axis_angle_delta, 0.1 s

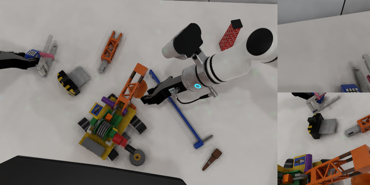R 371 -74 58, 8 61 -79, 74 -57 -37, 26. L 503 255 39, 50 -33 -80, -43 -90 11, 40. Camera 97 -34 756, 38 -2 -93, -4 -100 0

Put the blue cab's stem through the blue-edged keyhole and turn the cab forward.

right position: 0.0 0.0 0.0; gripper: 2.5
left position: 0.0 -0.1 -0.2; rotation: -0.94 0.13 -0.30 0.4; gripper: 1.5
